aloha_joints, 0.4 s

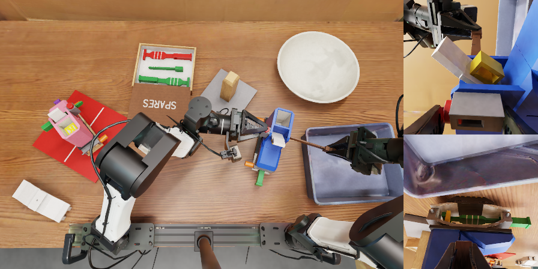R joints -42 88 65 -79 -31 63, 221 -331 151, 21 49 -85, -95 32 -5, 12. L joints -37 124 52 70 60 91, 278 -147 152, -13 -99 0, -1 0 -100, 41. Camera 55 23 816, 30 -1 -95, 0 -100 1
[-0.651, 2.159, 0.910, 1.224, 1.046, 1.595, 0.42, -0.726, 1.541, 1.129, -1.371, -0.540, 1.103, 0.12]

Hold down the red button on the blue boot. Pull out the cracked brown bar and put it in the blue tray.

[-0.649, 2.158, 0.909, 1.223, 1.058, 1.594, 0.42, -0.762, 1.546, 1.145, -1.396, -0.539, 1.060, 0.09]
